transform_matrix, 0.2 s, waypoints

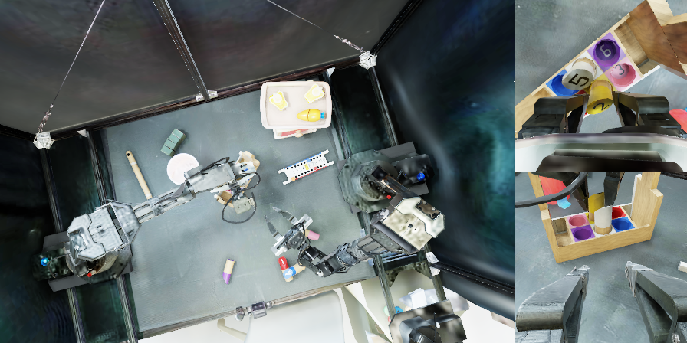R -18 -113 104, 82 47 -31, 50 -87 0, 29. L 128 -22 53, 0 1 -100, -15 99 1, 26. Camera 41 -83 1002, 9 -3 -100, -25 -97 0
right matrix: 0.273 0.495 0.825 -0.018 0.153 -0.869 0.471 -0.113 0.950 -0.003 -0.313 0.104; gripper: 0.029
left matrix: -0.989 -0.150 -0.001 0.128 -0.150 0.989 0.012 -0.022 -0.001 0.012 -1.000 0.053; gripper: 0.026

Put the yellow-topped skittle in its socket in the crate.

left matrix: -0.989 -0.150 -0.008 0.128 -0.150 0.988 0.026 -0.022 0.004 0.026 -1.000 0.053; gripper: 0.039
